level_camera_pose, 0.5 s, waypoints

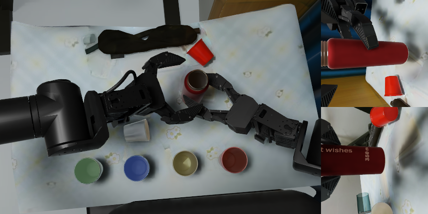R 85 851 182, -77 36 53, -57 0 -82, 60. L 85 785 181, 81 50 30, -34 -1 94, 108. Camera 1009, 0 99 15, 100 0 0
R521713295423536553443500418060 L521696295581550530466499594108

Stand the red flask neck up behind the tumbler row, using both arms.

R521713295423536553443500418019 L523698296581550530465500594063
